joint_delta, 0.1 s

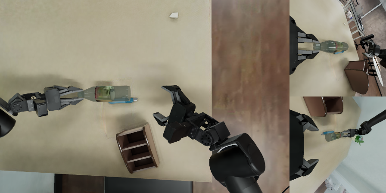R joints -11 -44 28 -99 -7 1 36, 471 -129 127, 47 77 -43, 87 -30 39, 95. L joints -64 42 -110 -48 42 -41 -37, 492 189 39, 18 -79 -59, -95 1 -30, 26. Camera 458 -196 845, 3 15 -99, 1 -99 -15

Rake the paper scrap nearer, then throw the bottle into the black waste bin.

R383559558672550357584498 L466513529434480556502474
